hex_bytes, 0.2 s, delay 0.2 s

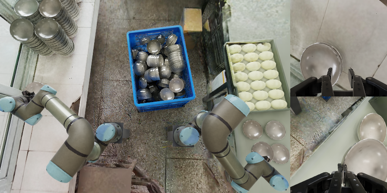R 711 1189 -157, 25 94 23, 70 -34 63, 4. L -779 1083 233, -22 94 27, 32 33 -89, 37. Camera 1343, -2 97 23, 100 2 0

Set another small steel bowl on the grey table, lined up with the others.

7E37E1864800800800FFF7FB805859800800800973
